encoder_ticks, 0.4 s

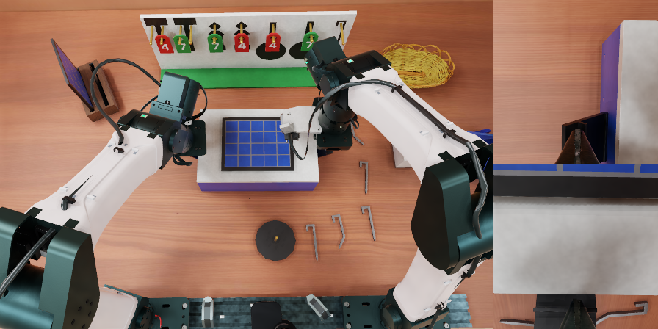R joints 20 112 85 -63 1 -71, 345 -131 87, 0 -1 -100, 100 0 0, 0. L joints -18 95 59 -34 -6 -17, 349 159 87, 36 0 -93, 1 -100 0, 0. Camera 56 26 795, 32 1 -95, -1 -100 -1
2270,3326,3017,1333,2056,1242,0,1840,3132,2723,1657,1975,1859,0

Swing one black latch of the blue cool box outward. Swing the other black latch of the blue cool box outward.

2263,3310,3000,1331,2048,1242,0,1847,3121,2701,1655,1985,1870,0
